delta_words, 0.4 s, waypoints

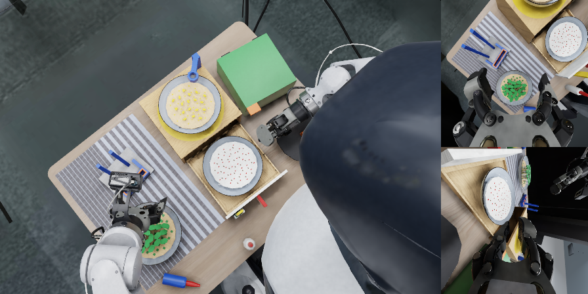R 118 1008 228, -75 39 -53, -40 -91 -11, 18. L -192 933 60, 5 82 57, 100 0 -8, 97. Camera 1134, 0 98 20, 100 0 0

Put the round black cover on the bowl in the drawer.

R right 37 up 17 away 14 tipnear 7 cw 11 tipright 11 open 32 L right 0 tipaway 0 open 1
